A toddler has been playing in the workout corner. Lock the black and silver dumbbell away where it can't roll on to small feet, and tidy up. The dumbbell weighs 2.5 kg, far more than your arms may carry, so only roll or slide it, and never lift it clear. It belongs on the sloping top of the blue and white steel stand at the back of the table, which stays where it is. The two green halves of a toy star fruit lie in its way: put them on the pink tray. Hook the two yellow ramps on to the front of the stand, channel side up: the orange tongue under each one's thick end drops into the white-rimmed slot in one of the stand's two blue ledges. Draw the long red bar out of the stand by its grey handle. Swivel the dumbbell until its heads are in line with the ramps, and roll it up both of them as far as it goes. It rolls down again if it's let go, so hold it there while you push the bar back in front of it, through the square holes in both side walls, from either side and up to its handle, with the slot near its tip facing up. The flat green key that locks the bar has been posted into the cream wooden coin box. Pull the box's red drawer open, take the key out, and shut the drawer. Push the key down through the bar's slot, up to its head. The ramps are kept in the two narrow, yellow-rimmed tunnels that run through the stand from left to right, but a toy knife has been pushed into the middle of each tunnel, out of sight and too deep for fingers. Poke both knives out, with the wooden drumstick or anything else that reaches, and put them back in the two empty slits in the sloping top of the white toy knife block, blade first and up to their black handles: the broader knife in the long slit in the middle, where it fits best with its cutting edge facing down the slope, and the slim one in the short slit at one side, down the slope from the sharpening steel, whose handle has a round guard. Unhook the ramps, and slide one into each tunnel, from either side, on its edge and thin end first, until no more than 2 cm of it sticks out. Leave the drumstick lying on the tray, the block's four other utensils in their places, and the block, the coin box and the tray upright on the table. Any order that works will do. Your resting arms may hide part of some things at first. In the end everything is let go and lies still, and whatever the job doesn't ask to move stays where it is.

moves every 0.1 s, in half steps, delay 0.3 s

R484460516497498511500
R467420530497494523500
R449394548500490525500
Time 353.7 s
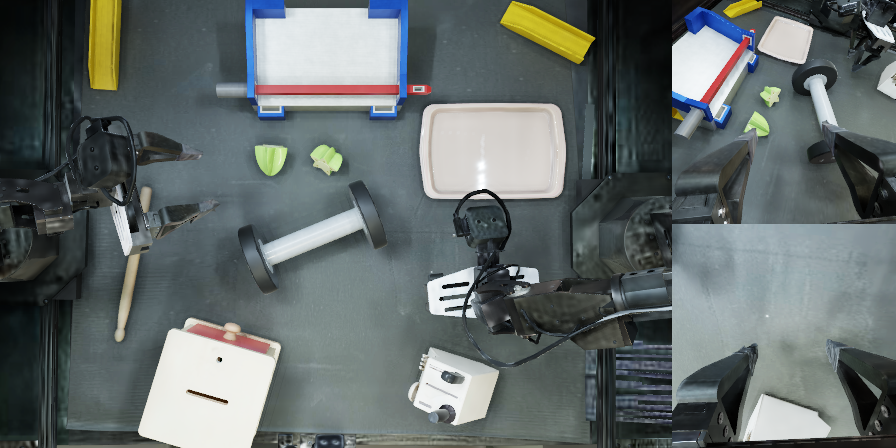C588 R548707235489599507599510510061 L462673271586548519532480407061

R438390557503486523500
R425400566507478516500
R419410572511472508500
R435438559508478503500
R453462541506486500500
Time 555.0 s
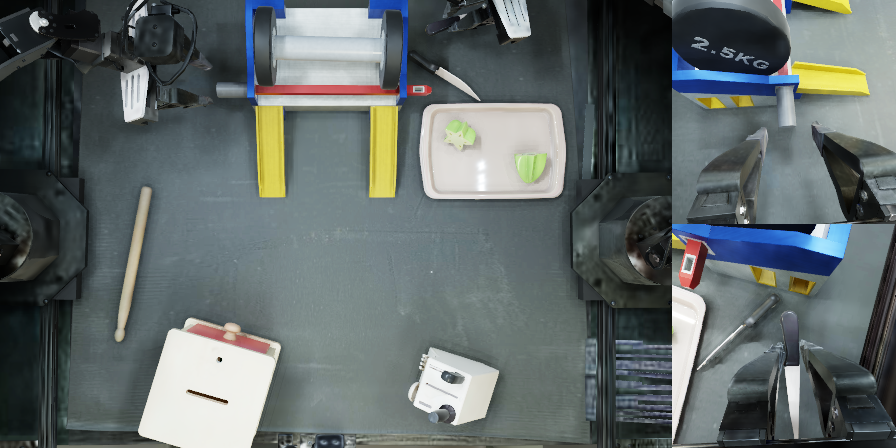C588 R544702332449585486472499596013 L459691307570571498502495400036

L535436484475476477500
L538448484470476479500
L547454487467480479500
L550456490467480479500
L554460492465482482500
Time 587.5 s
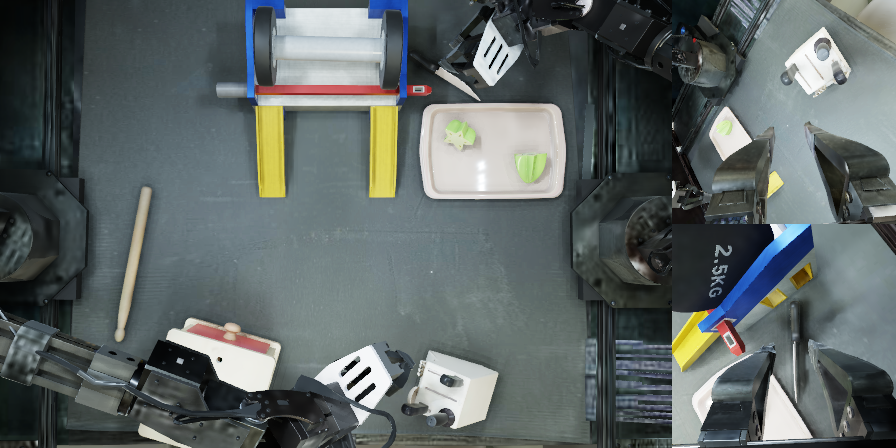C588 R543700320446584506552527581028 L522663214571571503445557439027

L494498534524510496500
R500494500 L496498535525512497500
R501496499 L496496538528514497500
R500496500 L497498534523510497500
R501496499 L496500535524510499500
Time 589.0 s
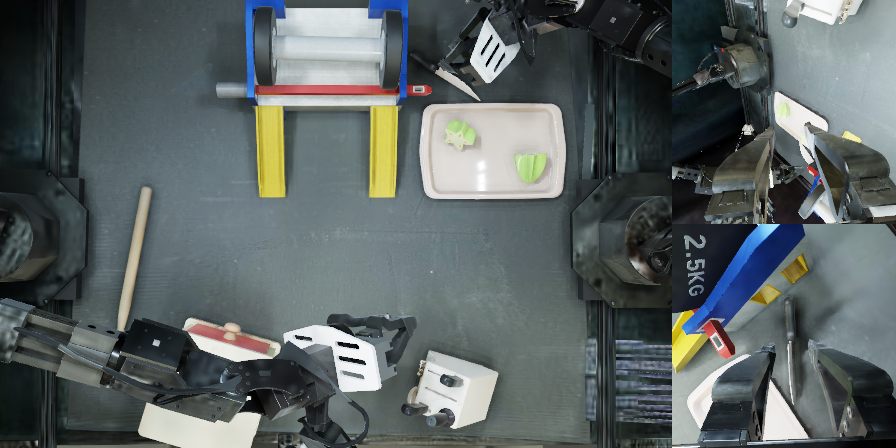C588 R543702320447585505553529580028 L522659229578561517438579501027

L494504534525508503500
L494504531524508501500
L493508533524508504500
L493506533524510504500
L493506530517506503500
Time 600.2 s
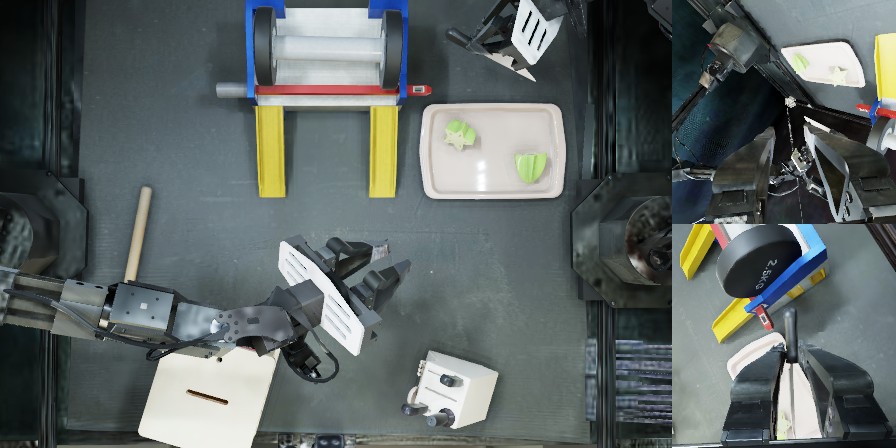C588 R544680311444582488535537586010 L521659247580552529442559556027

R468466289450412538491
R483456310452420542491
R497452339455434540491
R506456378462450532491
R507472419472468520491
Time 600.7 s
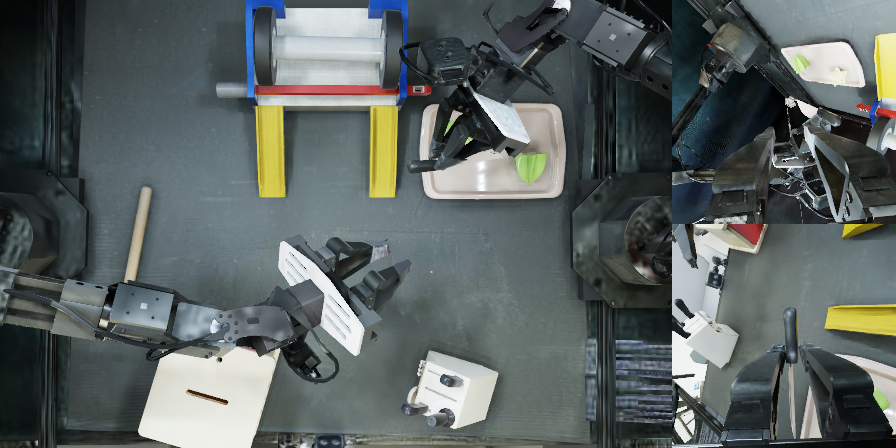C588 R533674268454555431465560571010 L521659247580552529442559556027

R507488456483484508491
R504500479490494501491
R506506486493496499491
R504508487493498499491
R504506487494496500491
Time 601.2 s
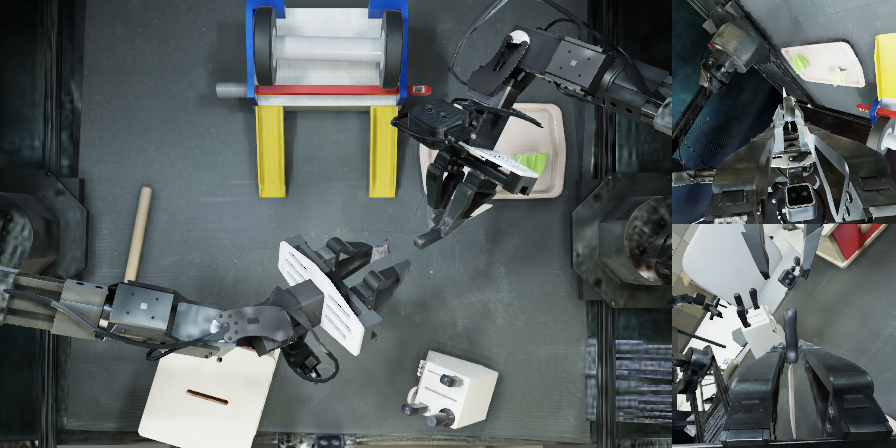C588 R533667254464537414441562552010 L521659247580552529442559556027

R504506487496496499491
R504504490
R503504494
hold
hold
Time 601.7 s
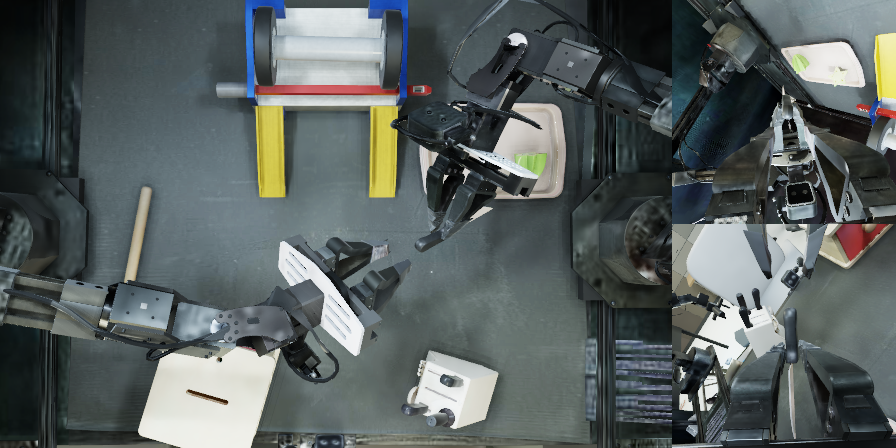C588 R533667253465535413441563550010 L521659247580552529442559556027

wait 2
L516510507499500501500
L530518510
L537522514499502501500
L537518514
L525512509
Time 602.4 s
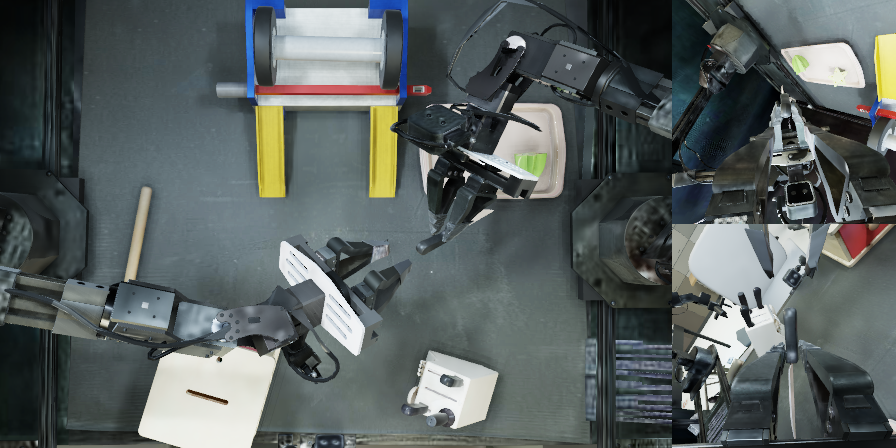C588 R534668252465535413441564549010 L523661247580553528441558556027

L523510506
L520508503
L523508503
L521508507
L521506507
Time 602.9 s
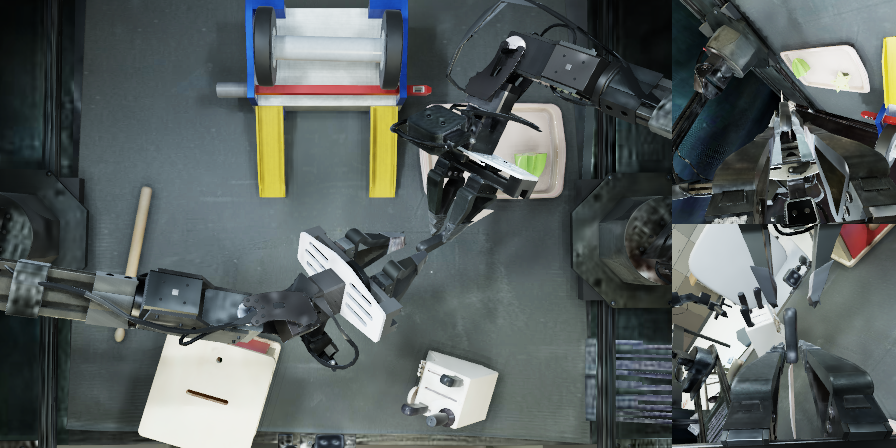C588 R534668252465535413441564549010 L527664249580554528441558556027

L521506507
L518504504
L513500504
L508500503
L507500501
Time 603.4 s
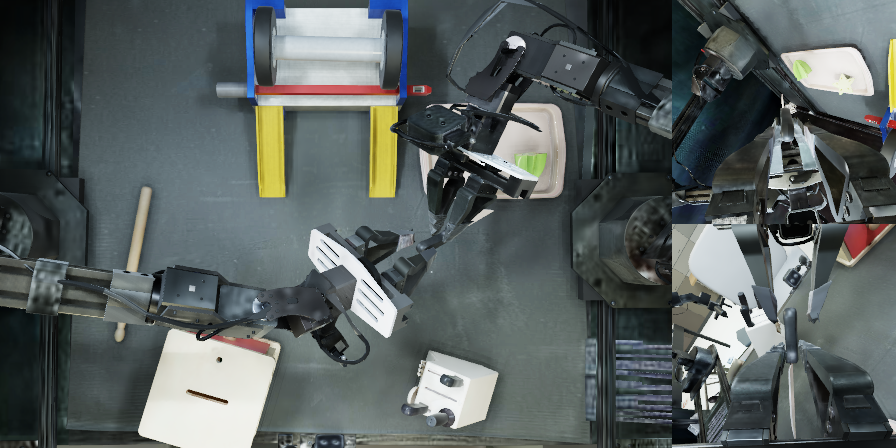C588 R534668252465535413441564549010 L530666250580554528441558556027

L507498499
L507498499
L506500500
L503496500
hold
hold
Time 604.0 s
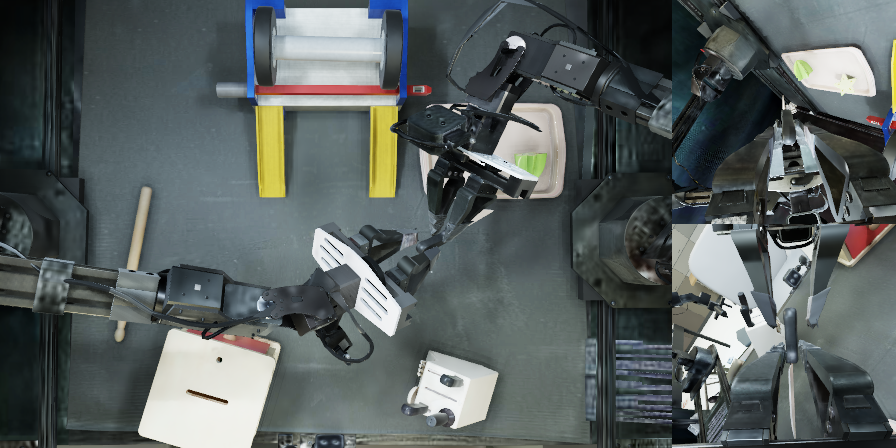C588 R534668252465535413441564549010 L531666250580553527442559556027

hold
L501500499499500501472
L501500501499500501472
L500500500500500500486
L500500503500500500489
L499500501500500500489
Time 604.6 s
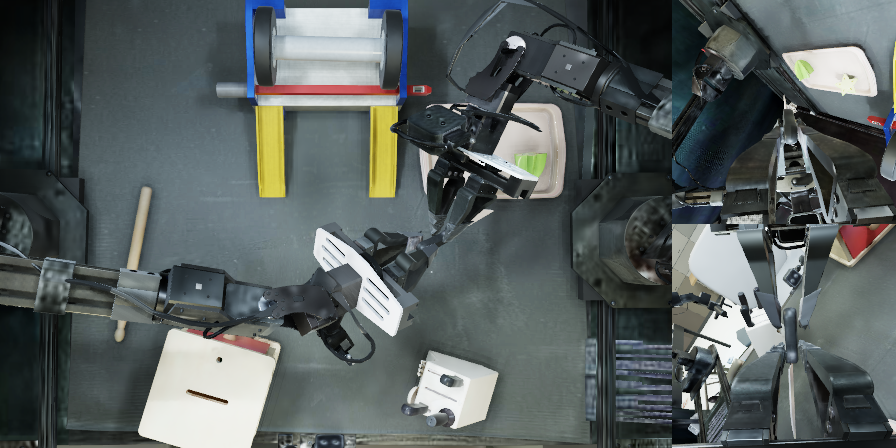C588 R534668252466535413440564549010 L531666250580554527441558556011

L499500501500500500489
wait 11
R500500500500500500518
R499500501500502500518
R500500500499502501514
hold
hold
hold
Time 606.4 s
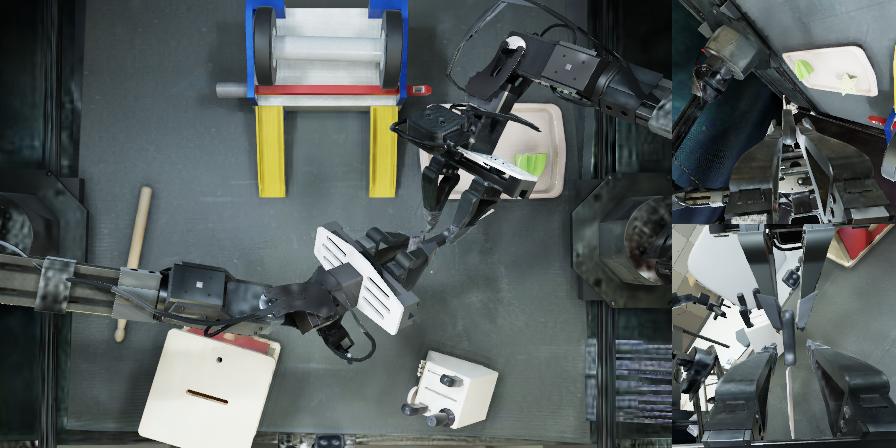C588 R533668252465535413441564550027 L531666251580554527442558556011

hold
hold
hold
hold
L500502497
hold
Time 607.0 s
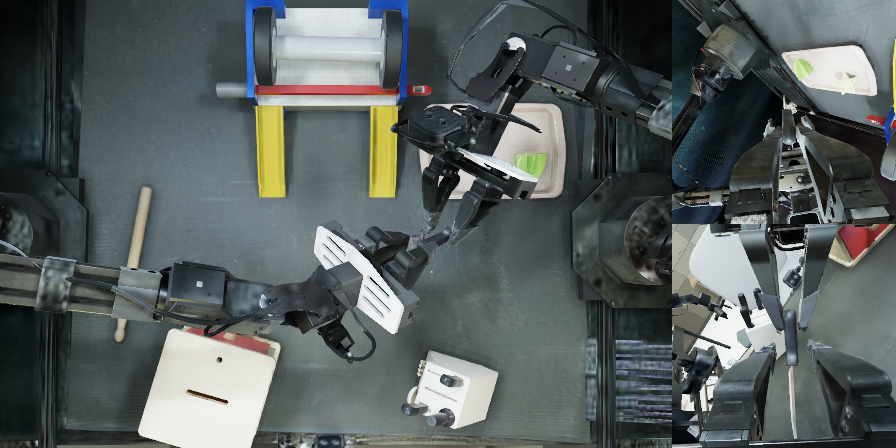C588 R534668252465534413441564549027 L531666251580554527441558556011

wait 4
L489502472499500499490
L477504443496498496490
L475502426
L483452443490498487490
L490406473479492479490
L494380492470488473490
L499374487465488473490
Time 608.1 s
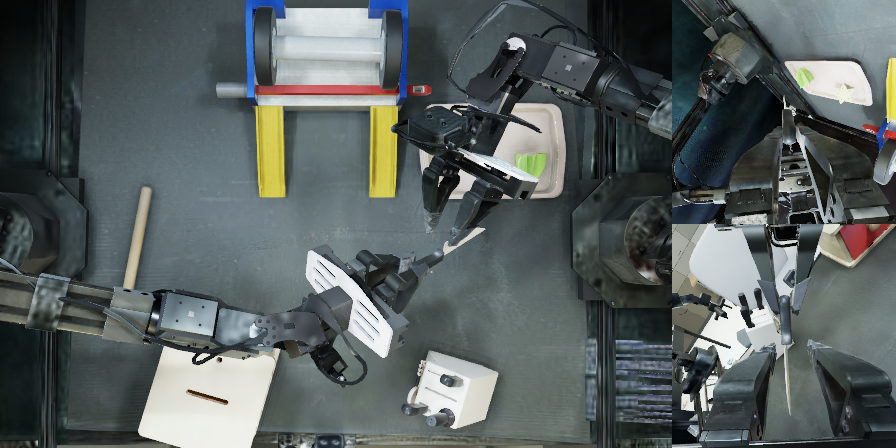C588 R534668252465534413441564549027 L528665241581552526442563553011

L499386482463488475490
L499396476460488477490
L499410470459490479490
L497416469458490480490
L497426469456490484490
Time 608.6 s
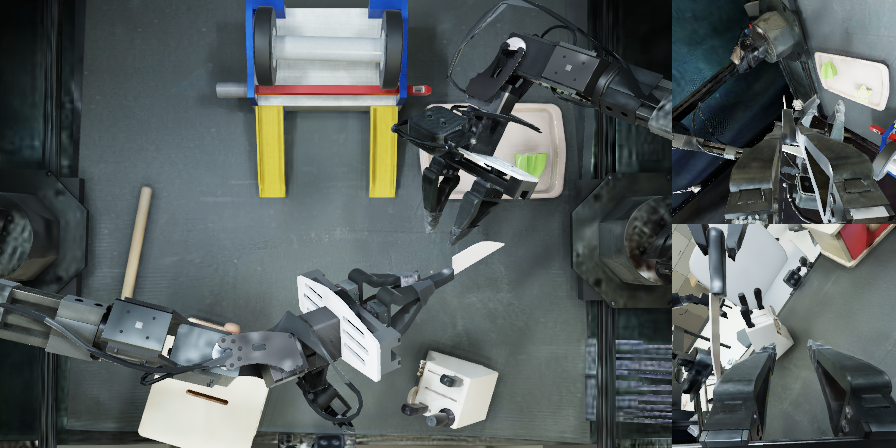C588 R534668252465534413441564549027 L527643239587544523451582528011

L496432467456492487490
L496438465456492487490
L494442466455492489490
L494452463455492491490
L496456465455492494490
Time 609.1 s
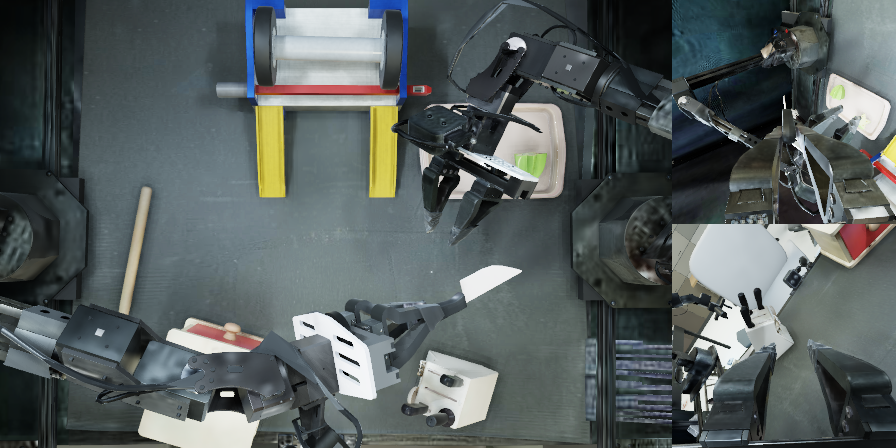C588 R534668252465534413441564549027 L526630234589541517459591495011

L496460465453492496490
L494466463455494497490
L496472462456494499490
L496480459455494500490
L496486459455492503490
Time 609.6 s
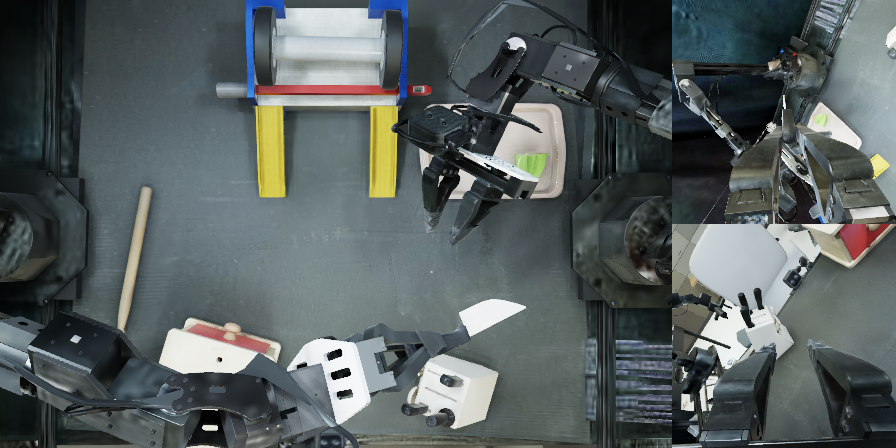C588 R534668252465534413441564549027 L524623227590543509463585462011

L496492459456494507490
L496500459456494510490
L499514456458494511490
L500524458458492514490
L501530456459492516490
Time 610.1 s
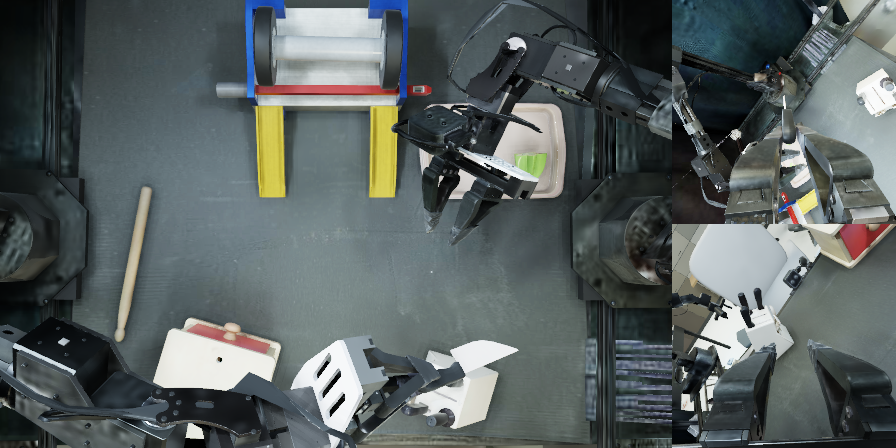C588 R534668252465534413441564549027 L522620220588548499464565433011

L500538460462492518490
L501544462463490520490
L501554462463490523490
L501562465465490524490
L501574467472490525490
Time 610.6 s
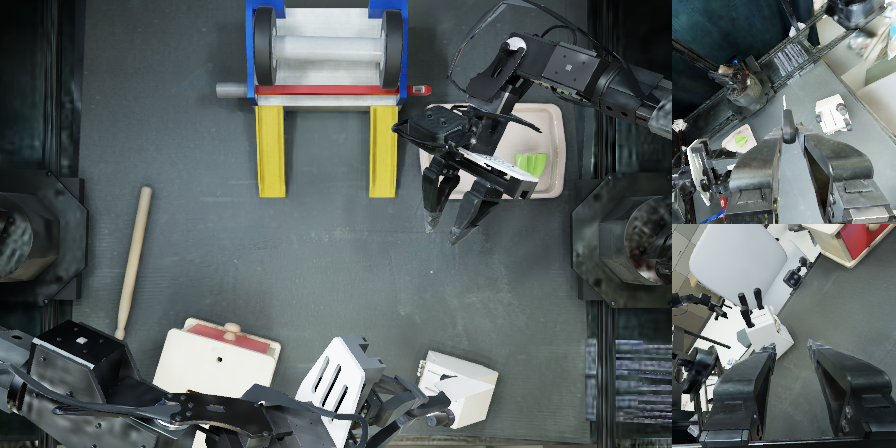C588 R534668252465534413441564549027 L521627213582557490465535413011

L503584477477490528490
L506580486484492524490
L506574492489494520490
L508570500493494518490
L510564501496494516490
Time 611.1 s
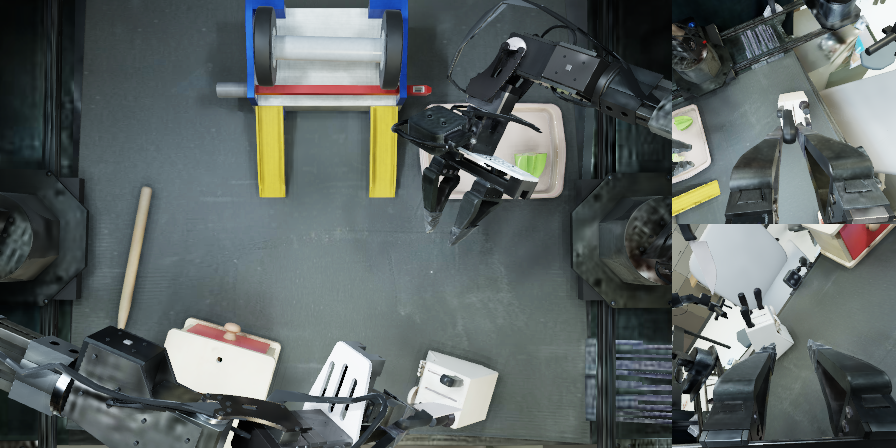C588 R534668252465534413441564549027 L520640206572567482468509406011

L510556504496494513490
L507542504497496508490
L510534504
L514532503
L516530504
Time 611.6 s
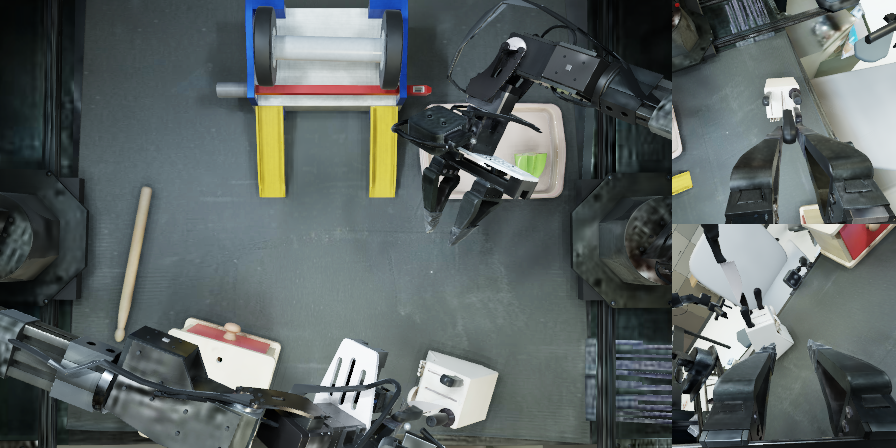C588 R534668252465534413441564549027 L520650205566573481471501404011

L516530504
L514532506501498504490
L514530506
L514522503
L511514506
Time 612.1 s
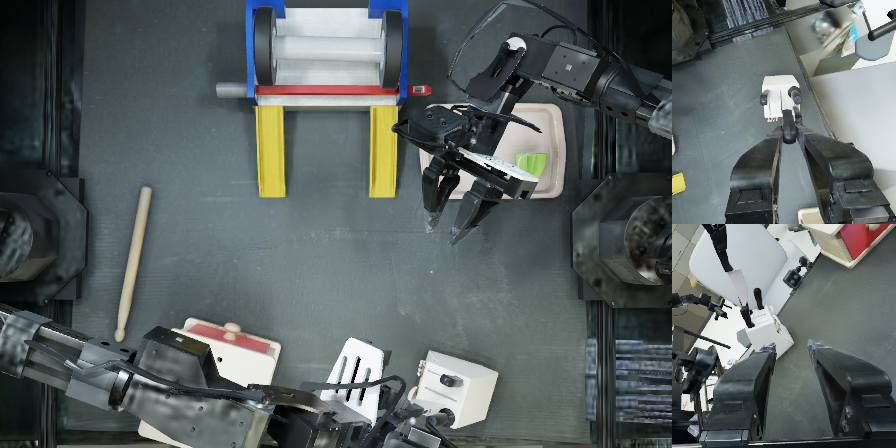C588 R534668252465534413441564549027 L521654204565573481472500404011

L511508506
L510504507
L510504507
L511504506
L510506507
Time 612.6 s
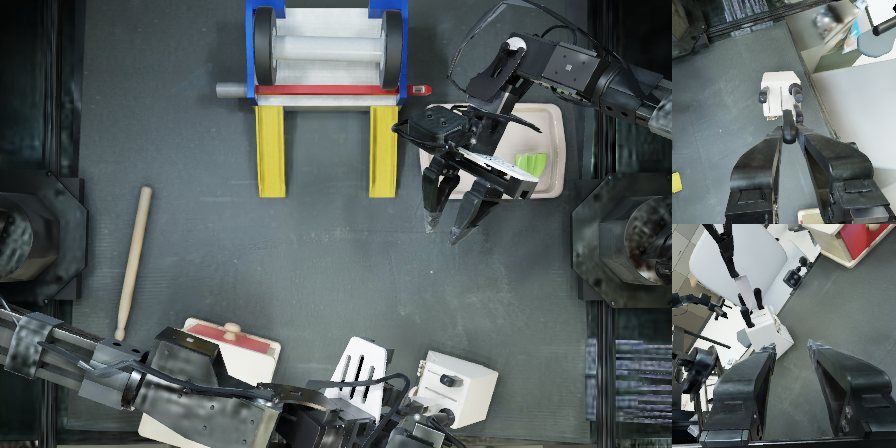C588 R534668252465534413441564549027 L522656204564575481472500404011

L510502504
L506498503
L504498501
hold
hold
hold
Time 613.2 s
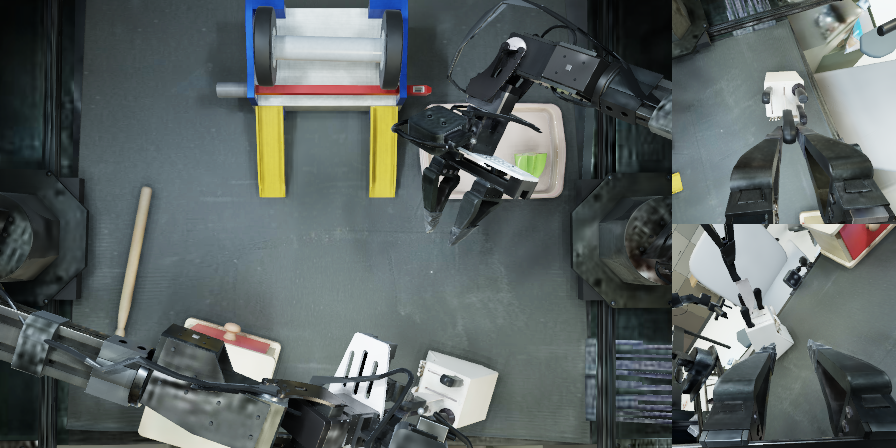C588 R534668252465534413441564549027 L523657205564575482473500404011

hold
L501502499
L504504499
L506510497
L506510497
L506510497
L506510497
L506512497
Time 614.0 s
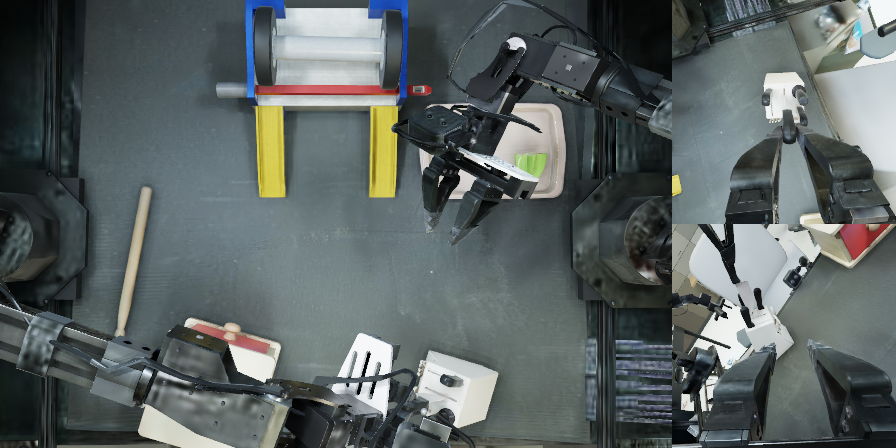C588 R534668252465534413441564549027 L524659205564574482473500404011

L507510499
L507512499
L508508500
L507510499
L508510500
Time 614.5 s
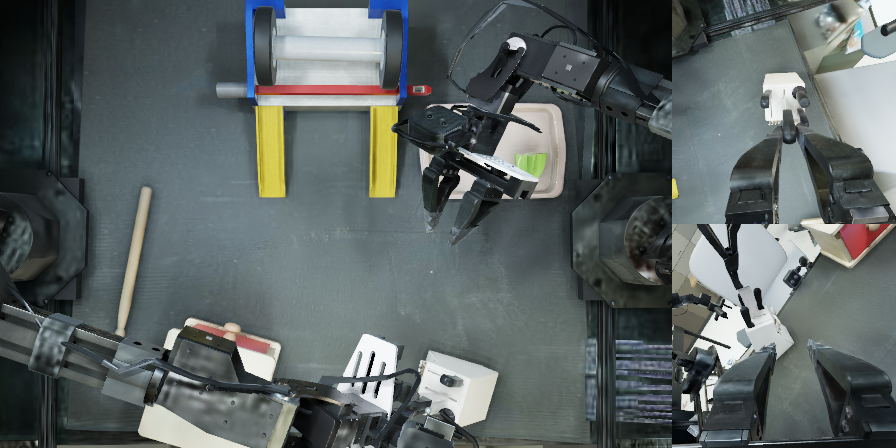C588 R534668252465534413441564549027 L525661204564575482472500404011

L506506500
hold
hold
hold
hold
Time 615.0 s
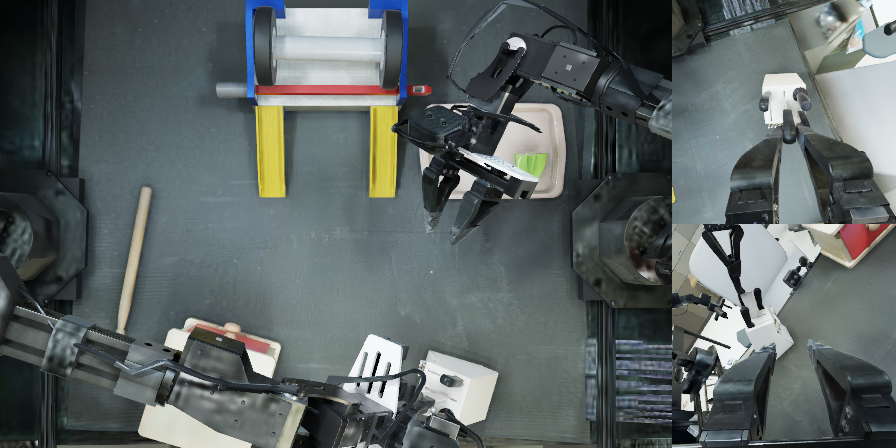C588 R534668252465534413441564549027 L527663204564575482472500404011

L501506499
L507506496
L508514494
L508514494
L508512494501500499490
L508514494
L510514493
L507510493501498501490
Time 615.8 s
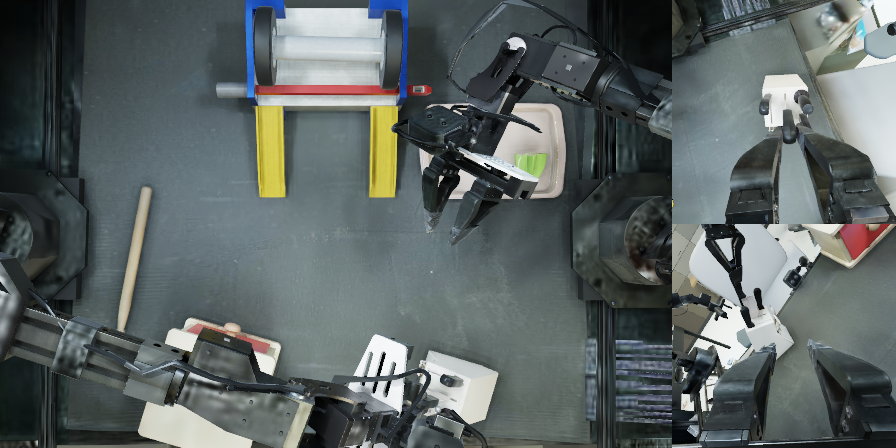C588 R534668252465534413441564549027 L528665203564574482472501404011

L506510492
L504512493
L506514492
L506516489
L506516489
